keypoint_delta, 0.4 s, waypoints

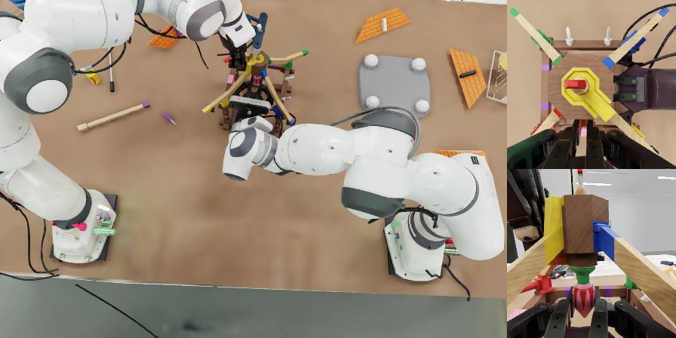R 30 1035 705, 19 0 98, 98 0 -19, 26. L -18 971 705, 18 98 -4, -18 -1 -98, 11. Camera 1205, 2 94 35, 100 -2 0

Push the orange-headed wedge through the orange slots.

R500500500485500503515500497 L500500500497500485503500515
